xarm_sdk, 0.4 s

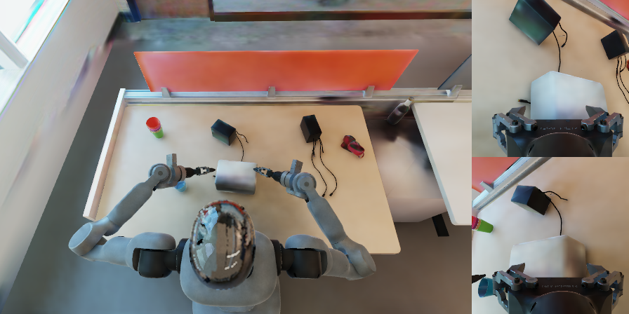R 438 -132 184, 49 53 -70, -4 -79 -62, 102. L 446 138 174, 39 -57 -72, -13 -81 57, 101. Camera -87 -39 1366, 46 3 -89, 1 -100 -2
right.set_servo_cartesian([437.8, -131.7, 183.7, -138.5, -21.3, -20.5])
right.set_gripper_position(850)
left.set_servo_cartesian([445.8, 137.7, 174.5, 141.4, -22.9, 8.5])
left.set_gripper_position(842)

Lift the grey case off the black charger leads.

right.set_servo_cartesian([447.0, -102.7, 144.7, -138.0, -15.8, -20.0])
left.set_servo_cartesian([467.9, 92.8, 146.1, 138.3, -15.5, 7.2])
left.set_gripper_position(847)
